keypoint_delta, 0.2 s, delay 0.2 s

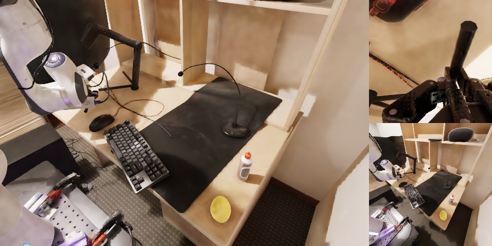R -471 544 807, -14 83 53, -99 -7 -15, 13. Camera 619, -1 65 76, 100 1 0

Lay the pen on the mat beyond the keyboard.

R502492492487500497513502500
